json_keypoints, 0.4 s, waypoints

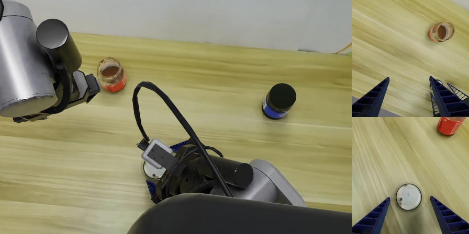R 281 75 30, 28 58 -77, 91 -42 1, 79. L 339 249 178, 16 9 -98, 49 -87 0, 77. Camera 123 22 884, 30 4 -95, 12 -99 0
{"right": {"points": [247.6, 5.3, 122.5, 235.9, 95.9, 30.1, 325.8, 53.7, 30.7]}, "left": {"points": [319.5, 238.4, 295.8, 362.6, 206.7, 177.9, 314.5, 291.1, 177.7]}}

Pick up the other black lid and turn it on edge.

{"right": {"points": [247.4, 11.2, 105.1, 240.2, 99.8, 12.8, 321.1, 61.5, 13.1]}, "left": {"points": [319.5, 238.4, 295.7, 362.7, 206.6, 177.8, 314.4, 291.4, 177.6]}}
